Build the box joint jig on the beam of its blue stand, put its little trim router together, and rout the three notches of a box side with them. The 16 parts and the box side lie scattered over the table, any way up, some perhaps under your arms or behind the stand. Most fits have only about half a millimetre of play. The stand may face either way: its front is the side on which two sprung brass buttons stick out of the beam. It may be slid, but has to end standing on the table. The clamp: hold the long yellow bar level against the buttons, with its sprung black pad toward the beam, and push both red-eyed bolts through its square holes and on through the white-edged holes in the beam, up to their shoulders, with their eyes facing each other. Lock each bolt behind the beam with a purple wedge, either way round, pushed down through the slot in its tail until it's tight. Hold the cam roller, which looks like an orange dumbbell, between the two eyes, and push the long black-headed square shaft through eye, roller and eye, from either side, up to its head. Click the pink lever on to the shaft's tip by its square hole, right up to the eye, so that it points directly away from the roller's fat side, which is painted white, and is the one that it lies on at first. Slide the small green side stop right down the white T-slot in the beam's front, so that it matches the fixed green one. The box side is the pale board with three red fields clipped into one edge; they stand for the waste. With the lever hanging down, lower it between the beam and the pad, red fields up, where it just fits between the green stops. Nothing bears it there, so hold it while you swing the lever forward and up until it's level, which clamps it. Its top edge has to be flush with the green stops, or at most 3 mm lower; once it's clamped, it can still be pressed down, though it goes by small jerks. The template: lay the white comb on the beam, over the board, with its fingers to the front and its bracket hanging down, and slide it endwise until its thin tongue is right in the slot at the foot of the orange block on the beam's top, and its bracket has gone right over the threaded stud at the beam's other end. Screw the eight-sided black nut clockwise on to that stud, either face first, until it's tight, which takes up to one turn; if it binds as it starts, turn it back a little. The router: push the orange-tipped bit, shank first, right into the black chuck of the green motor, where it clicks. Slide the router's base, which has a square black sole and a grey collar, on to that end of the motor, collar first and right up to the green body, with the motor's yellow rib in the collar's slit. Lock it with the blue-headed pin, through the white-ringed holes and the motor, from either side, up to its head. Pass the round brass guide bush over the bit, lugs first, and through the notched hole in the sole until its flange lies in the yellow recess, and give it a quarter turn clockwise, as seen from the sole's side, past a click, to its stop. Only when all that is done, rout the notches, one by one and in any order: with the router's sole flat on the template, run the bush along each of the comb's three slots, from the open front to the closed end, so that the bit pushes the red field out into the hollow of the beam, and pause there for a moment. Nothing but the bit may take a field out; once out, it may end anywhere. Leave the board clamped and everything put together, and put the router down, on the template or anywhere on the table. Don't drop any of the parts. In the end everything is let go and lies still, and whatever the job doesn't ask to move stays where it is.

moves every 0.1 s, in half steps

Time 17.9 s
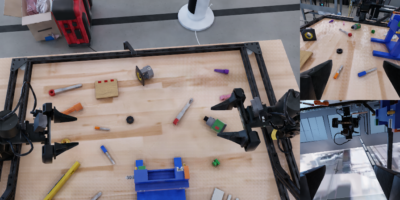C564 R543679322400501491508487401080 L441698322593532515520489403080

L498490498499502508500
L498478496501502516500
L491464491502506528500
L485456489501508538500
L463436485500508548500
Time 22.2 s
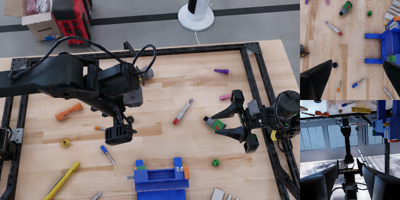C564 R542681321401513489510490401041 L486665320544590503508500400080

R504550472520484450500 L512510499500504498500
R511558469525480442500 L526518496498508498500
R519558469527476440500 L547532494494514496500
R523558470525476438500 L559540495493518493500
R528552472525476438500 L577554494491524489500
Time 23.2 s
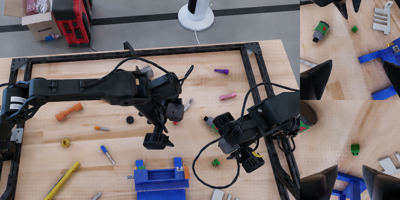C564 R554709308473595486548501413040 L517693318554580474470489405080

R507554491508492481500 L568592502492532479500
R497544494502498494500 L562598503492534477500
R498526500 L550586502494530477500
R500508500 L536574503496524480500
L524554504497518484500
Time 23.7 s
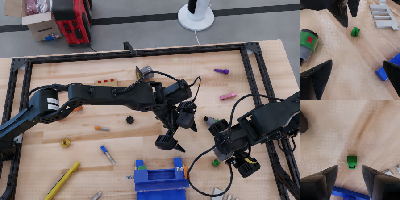C564 R554716306478597488551501414040 L530715318559567455446491416080

L516542501499514488500
L508520501499506494500
L502506500
hold
hold
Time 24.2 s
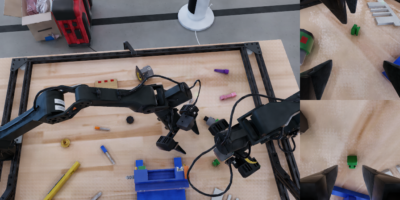C564 R554716306478597488551501414040 L531719318559564452442493419080

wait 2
R502502500506492499500
R504504500512486497500
R506508499523474494500
R508510499529466492500
R508508499537454491500
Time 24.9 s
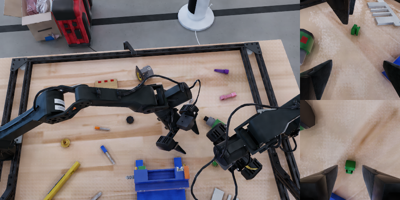C564 R556718306484599500567511427040 L531719318559564452442492419080

R508508501543446490500
R504504498545442490500
R502504496545442490500
R501502494545442490500
R499498492547442490500
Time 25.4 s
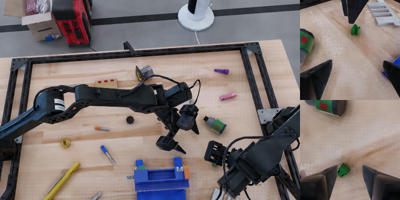C564 R556719305485594531594523476040 L531719318559564452442492419080

R497496488545440488500
R495494486545442488500
R494492481545442490500
R494492479545440490500
R494492479539448491500
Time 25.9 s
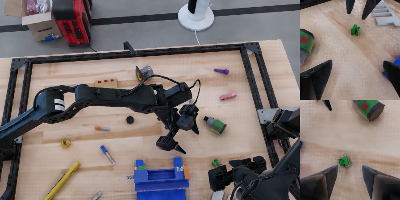C564 R555718300472579554594511533040 L531719318559564452442492419080

R496492480535458493500
R496494482525470494500
R497496486518478496500
R497498494508488499500
hold
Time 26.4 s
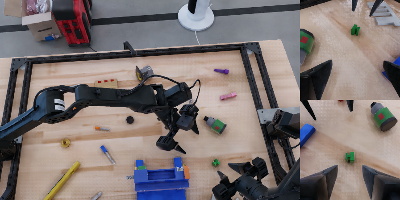C564 R555717297463571560585500553040 L531719318559564452442492419080

hold
hold
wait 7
R498506502
R498514504
R497522508
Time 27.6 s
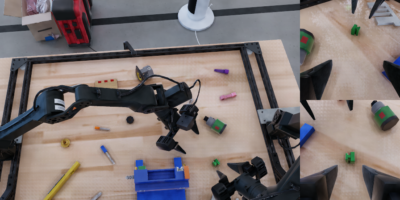C564 R554718297462571559585501552040 L531719318559564452442492419080

R495528512
R493530513
R491530513
R493524509
R495518508
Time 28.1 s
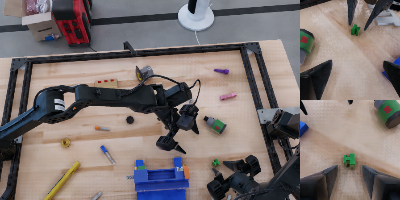C564 R553725300462571559585501552040 L531719318559564452442492419080

R498508504
hold
hold
hold
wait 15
R500500500500500500460
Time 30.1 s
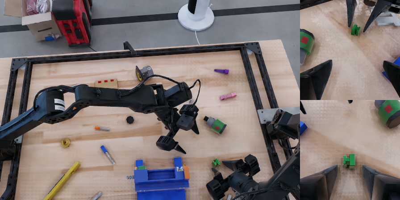C564 R552726301462571559585501553033 L531719318559564452442492419080

R500500500502500500460
R500500500500500500474
R500500498500500500483
R500500500500500500483
R500500498500500500483
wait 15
R500482502 L489502513499502506460
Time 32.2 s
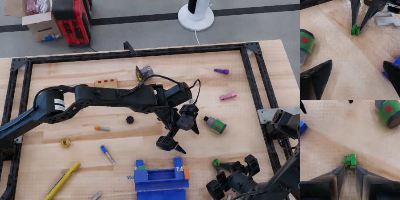C564 R552726301462571560585501553017 L531719318559564452442492419080

R498464500 L480504526497504510460
R494438496496502502490 L462500549493506515472
R493420491494502501490 L447500556488508519491
R483394483487504507490 L446472572492510503500
R478376478483504511490 L449448584493510487500
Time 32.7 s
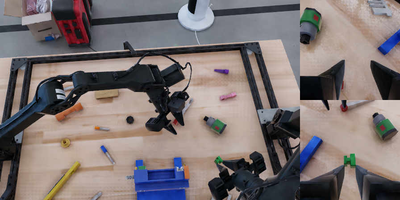C564 R550706298461573556586506551017 L520716332550566444438482423040

R461374481472506518490 L471422582505510462500
R447380486466508523490 L488408573517510445500
R418396491459512535490 L495406556527510436500
R398410495456512544490 L490408545529510436500
R389418511460514549490 L481414537533508439500
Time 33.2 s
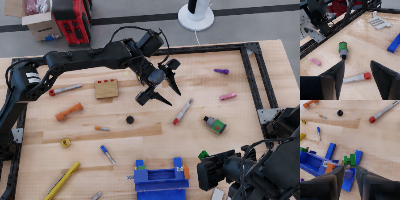C564 R531680296445575537583544535017 L517693348573545448434526430040

R390416519464514551490 L476412528535508439500
R399416536472514552490 L464414521537506441500
R404412544476516552490 L458414517539506443500
R413414561480518552490 L447420508541506445500
R418416573483518555490 L442422501543506445500
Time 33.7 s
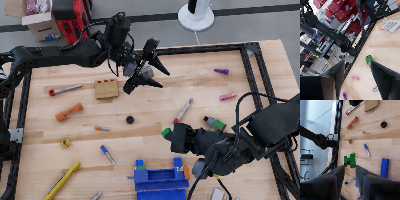C564 R506659307420551531557582511017 L508671353587520454457576451040

R428434592489520559490 L432428492545506448500
R437450605493524562490 L429432488547504448500
R461468601495522554490 L421438481549502448500
R484474591498520546490 L416442475548502450500
R498486570501514532490 L435458466542502459500
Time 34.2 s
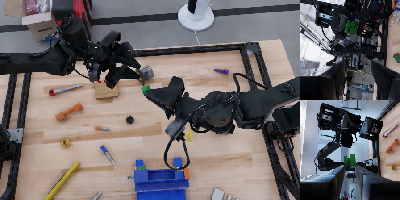C564 R495650331412514546516599500017 L489654348589498454497599488040

R504488552502510522490 L457466464537502467500
R504492524501504512490 L495482469519500484500
R503496506 L522490478506500495500
L521500488
L508502499
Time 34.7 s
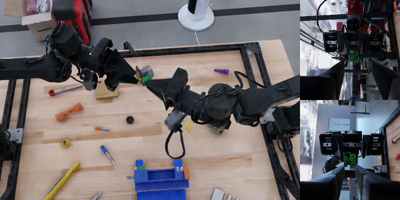C564 R495648336413507548508600501017 L489650342588494453508600501040

hold
hold
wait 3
L504498498
L508494497
L516490495
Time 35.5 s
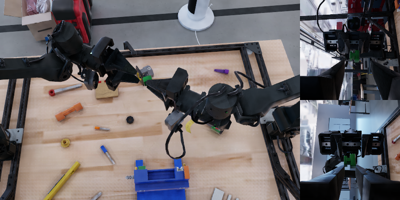C564 R496648336413507548508600501017 L490650342588494453508600501040

L521490492500500502500
L523490488
L525496490
L521498492
L515498493
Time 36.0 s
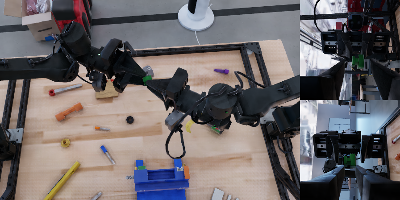C564 R496648336413507548508600501017 L495648339588494453507600501040

L506500495
hold
hold
hold
L500500500500500500461
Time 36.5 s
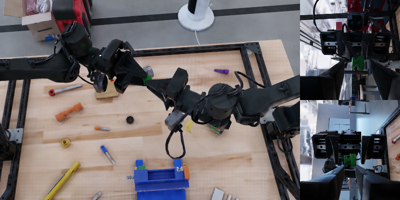C564 R496648336413507548508600501017 L496648339588494453507600501033

L500500500500500500461
L500500500500500500475
L500500500500500500483
L500500502500500500483
L500500500500500500483
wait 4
R500500500500500500514
R498500502500500500512
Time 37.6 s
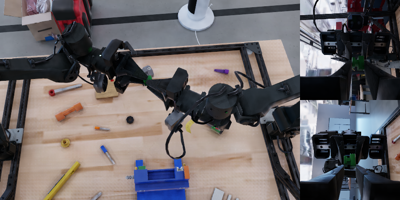C564 R496648336413507548508600501023 L496648339588494453507600501018

R500500500500500500510
hold
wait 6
R513500493
R527498484
R545500468501492494500
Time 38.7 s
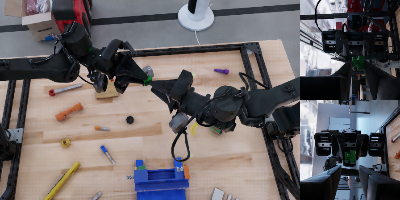C564 R498648334412507548508600501028 L496648339588494453507600501018

R556500459501486488500
R556510451504468474500
R553518444503454464500
R563530443499448460500 L511496487504496500490
R577532446498448458500 L520490474510492501490
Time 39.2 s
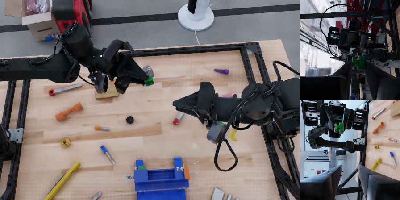C564 R515652320407531517533594508028 L497648338589496454506600502018

R578532456495456463500 L536486451522488504490
R573528464495464469500 L545488440532484507490
R556522477496476478500 L563510423547482514490
R544514484497484484500 L573526416559482519490
R523506494499492492500 L566544413566488524490
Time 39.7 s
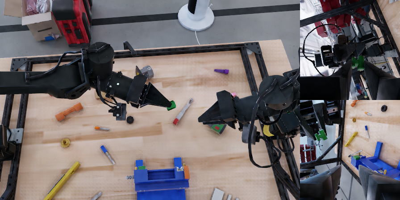C564 R529657314414551493550585514028 L512651319593521469493591540018

R506502499 L553548418568494524490
L536550429568502526490
L524548430568506526490
L513548439568510526490
L509546447566512524490
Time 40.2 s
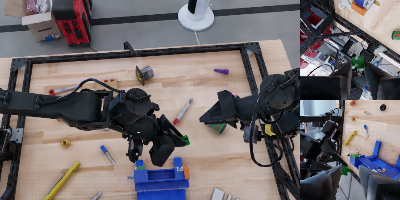C564 R530657314415552493550585514028 L519663301583554487482549585018

L506548454566518526490
L505546460564520525490
L501548468556518523490
L498546474547518518490
L499544484525510510490
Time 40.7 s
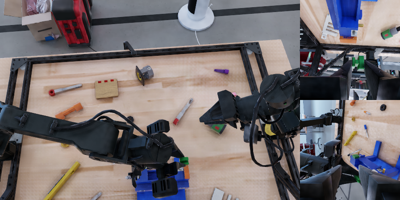C564 R530657314415552493550585514028 L519675292571570503493502600018

L501542494510504503490
L500528500
L498508500
hold
hold
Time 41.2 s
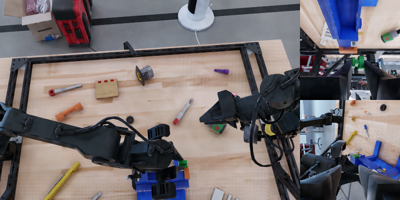C564 R530657314415552493550585514028 L519680292570571504494500600018

hold
hold
L496502500502500482490
L492504499505500462490
L492506499506500452490
L490502501506500452490
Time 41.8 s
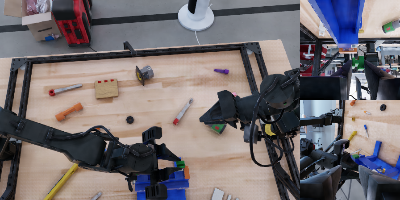C564 R530657314415552493550585514028 L517681292586551506494498600018

L492498501502500472490
L498498500501500490490
hold
L498506500
L498506500
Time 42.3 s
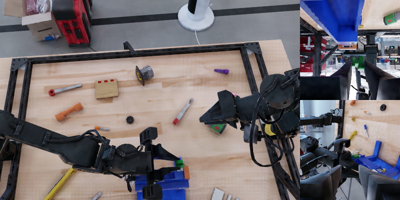C564 R530657314415552493550585514028 L517680292590543506494498600018

L500504500
L500506500
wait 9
L500504500500500502490
L500504498500500504490
L500508500
